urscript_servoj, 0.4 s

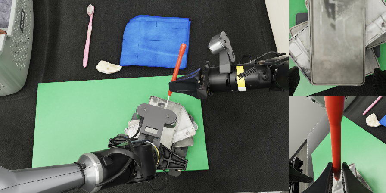R joints 11 112 -54 -89 -66 82, 335 -71 120, 10 95 -30, 66 -29 -69, 11. L joints -64 106 -65 25 42 -65, 197 -7 72, 31 -11 -94, -35 -94 -1, 94. Camera -4 -6 854, 39 1 -92, -6 -100 -3
servoj([0.1967, 1.9509, -0.9494, -1.5613, -1.1572, 1.4342]) # right
rq_move(229) # right
servoj([-1.1231, 1.8587, -1.1301, 0.4306, 0.7359, -1.1290]) # left
rq_move(30) # left

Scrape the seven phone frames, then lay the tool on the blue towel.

servoj([0.2169, 1.9714, -0.9274, -1.5440, -1.1392, 1.4045]) # right
rq_move(255) # right
servoj([-1.1260, 1.9111, -1.1238, 0.4662, 0.7006, -1.1974]) # left
rq_move(27) # left
